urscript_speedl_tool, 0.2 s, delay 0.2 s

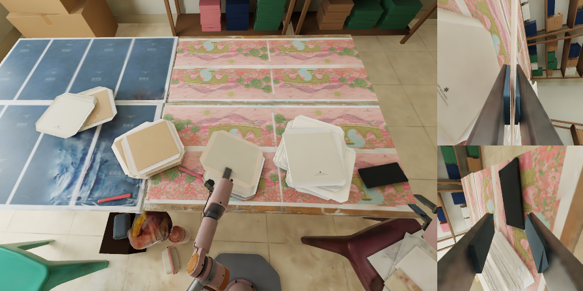R 617 652 107, 5 61 79, -3 79 -61, 32. L 11 632 208, 29 32 90, 30 -92 23, 2. Camera 757, -3 90 44, 100 3 0

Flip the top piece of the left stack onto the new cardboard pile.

speedl(in_tool([0.000, 0.000, 0.000, 0.00, 0.00, 0.00]), a=5) # right
rq_move(149) # right
speedl(in_tool([-0.008, -0.068, 0.022, 0.05, -0.02, 0.01]), a=5) # left
rq_move(255) # left
